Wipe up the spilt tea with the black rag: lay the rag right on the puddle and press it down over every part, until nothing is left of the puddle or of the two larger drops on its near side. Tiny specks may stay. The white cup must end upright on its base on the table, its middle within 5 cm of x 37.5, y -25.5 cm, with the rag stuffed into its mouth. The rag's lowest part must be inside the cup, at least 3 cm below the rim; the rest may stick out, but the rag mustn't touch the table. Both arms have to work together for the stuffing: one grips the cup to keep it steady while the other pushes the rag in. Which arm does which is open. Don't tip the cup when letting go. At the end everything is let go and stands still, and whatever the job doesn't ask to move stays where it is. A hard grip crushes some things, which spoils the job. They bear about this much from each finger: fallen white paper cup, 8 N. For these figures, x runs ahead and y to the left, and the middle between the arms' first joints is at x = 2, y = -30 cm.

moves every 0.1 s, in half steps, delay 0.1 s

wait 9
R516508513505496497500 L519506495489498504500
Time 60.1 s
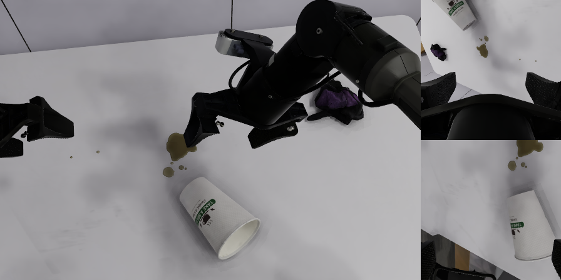C564 R501657324450585485582553524100 L441660326557579522419558500100

R532516526512490492500 L538512490480498509500
R563530549521480485500 L572522484464492518500
R587540571528472480500 L595528477457488527500
R607546587531464475500 L612532472457480537500
R614550592531458471500 L619534469460474546500
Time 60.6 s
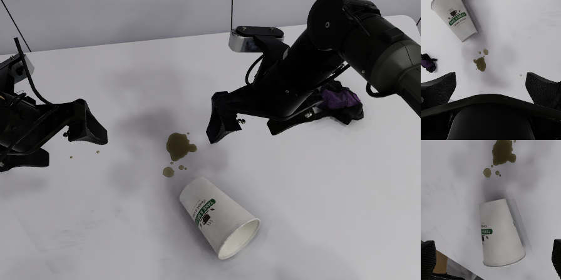C564 R512664334460591490582541540100 L456665323544590506412544485100

R618552593530454468500 L619536467471466550500
R620550593526452468500 L617536469483462554500
R622550593522448467500 L616536471497456552500
R623550592520448467500 L616534473510452550500
R617548587515448468500 L613532476523448542500
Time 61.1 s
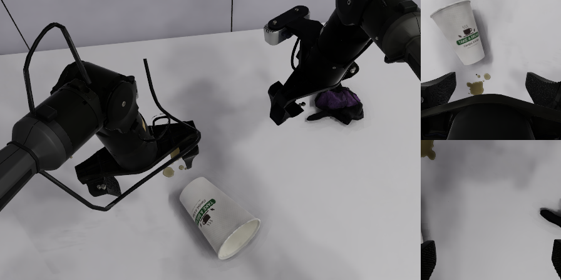C564 R536676353482598496569515571100 L482674316509600501409509459100

R614544584511448469500 L609530478534446536500
R592534568508456475500 L586522484535454524500
R572524553506466479500 L567514489532462515500
R544510530504480487500 L535504498521478510500
R522500514503490494500 L512496504512486504500
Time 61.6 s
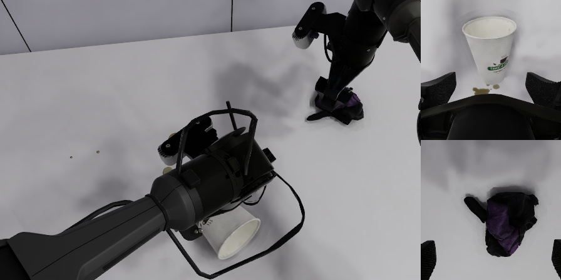C564 R553684366499600499548501588100 L501681312488597521423504437100

R511494506 L499492504506494503500
R507494505 L498490502
R507492505 L498490502
R505492505 L498492502
R505494505 L498494500
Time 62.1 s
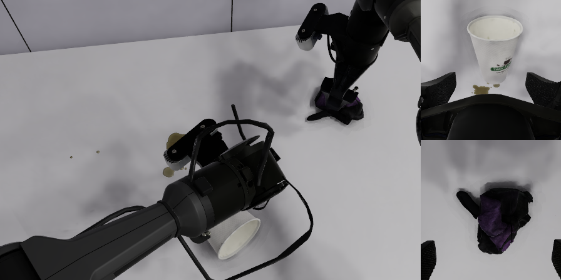C564 R554684366500600499547501588100 L501680313487597522424504435100

R504494503 L500496500
hold
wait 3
R503510507 L500512498
R506522513500498500500 L503526496498500502500
R506556515 L506562491
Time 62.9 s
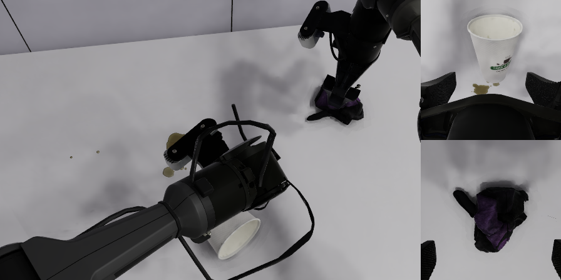C564 R555684367500600500546500589100 L500680313486596522424504435100

R504588513 L508596487495500503500
R502592511 L510600488
R501584506 L510588489498500502500
R499564504 L509564493
R499550504 L507548497
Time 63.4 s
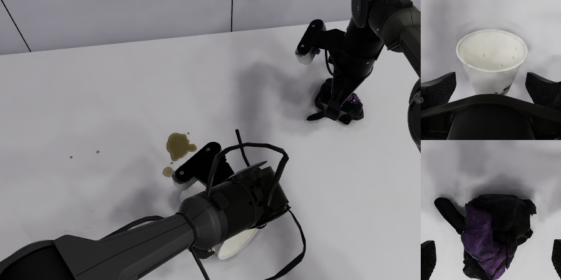C564 R556699368500600498546502589100 L502696310484597520425501434100

R500532502 L505530497
R500520502 L500520498
R498514500 L500514498
R498512500 L500512498
R498512500500500500460 L500510498498502500495
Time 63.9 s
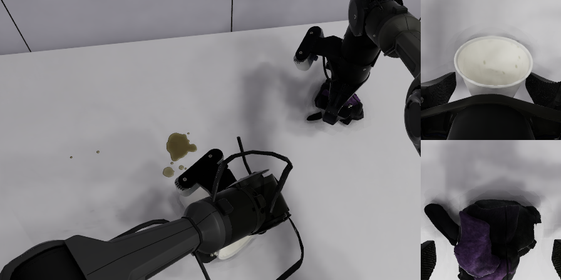C564 R556701368500600499546501589100 L502699310484596521425501434100

R498512500500500500460 L498510498498502500495
R500510498500500500460 L498510498500502500494
R498508498500500500460 L498508498500502500494
R500504500500500500460 L500504500500500500494
R500500502500500500463 L500500500500500500494
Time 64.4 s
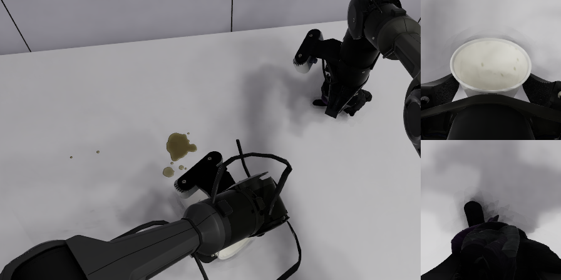C564 R556703368500600498546501589030 L502700310484597520424501435089

R500498502502500500471 L500498500500500500494
R500496502502500500473 L500498502500500500494
R500496502502500500474 L500498500500500500494
R500496500500500500474 L500498500500500500494
L500498500500500500494
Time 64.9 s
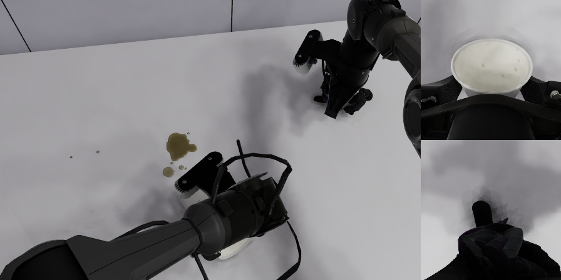C564 R556703368500600499546501589027 L502700310484597520424501435078

L500498500500500500494
L500498500500500500494
L500498500500500500495
L500498500500500500495
R500482502 L498484500500500500507
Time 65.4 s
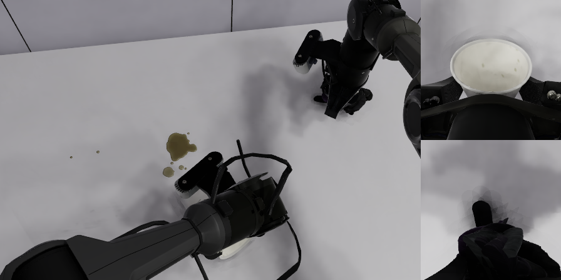C564 R556703368500600499546501589027 L502700310484597520424501435076

R498468502 L496468499
R478440498500496500490 L473444502494494497500
R457418491500494500490 L453422504489490494500
R418434482498488500490 L417428508478478486500
R385458475498484500490 L384446513469468481500
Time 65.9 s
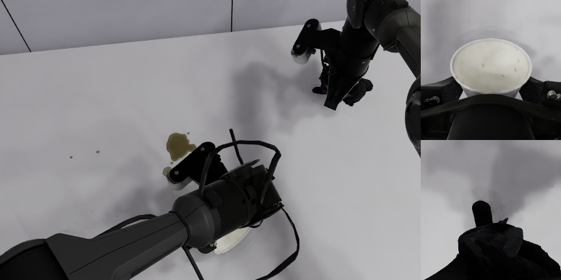C564 R550693368500600500542500591027 L497690311486598516427501432076

R369482472498482502490 L368464512466460474500
R365492469498484502490 L366468512468456470500
R369494472500484502490 L372468511473454465500
R367500472500486502490 L378466514480452462500
R367504470500486502490 L386466515487452459500
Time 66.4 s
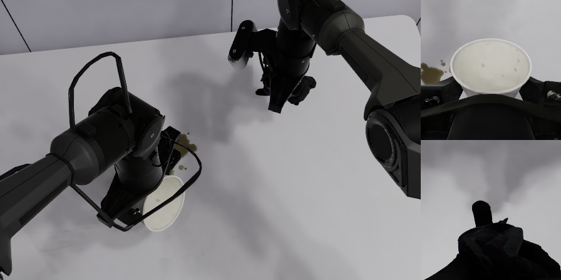C564 R522690363497600501529499596027 L468684314503600492452495412076

R367506470502488502490 L390468518492450460500
R375504471502488502490 L418474517497460467500
R383504472504490503490 L443478513500470476500
R410504479502494502490 L477486506503484484500
R434506483502496502490 L493490503502492490500
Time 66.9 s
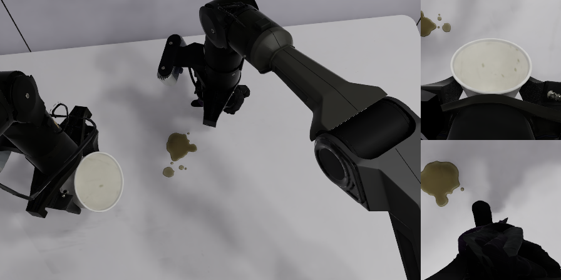C564 R496689358493600504520497598027 L450680317524597491476497403076

R467506490 L504492503503496494500
R489506494 L504492503
R498506498 L503494505
R502506498 L504494503
R502506500 L504496503
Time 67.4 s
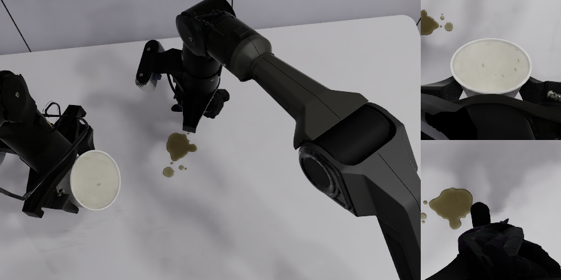C564 R492689357492600505518496598027 L451679317526596492477498403076

R502508500 L502496502
R502506498
R502504498
hold
hold
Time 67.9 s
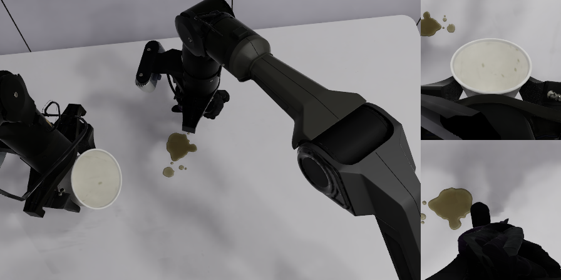C564 R492690357493600504519497598027 L451679317526596493478499403076

hold
R491510490498500498490 L494500509498494489500
R483520481497500495490 L489500518496486477500
R464540462495500493490 L478502533495472457500
R448554445493500491490 L472506546494462440500
R452556449493500493490 L469510554497456431500
R462550461495498495490 L469510554500456427500
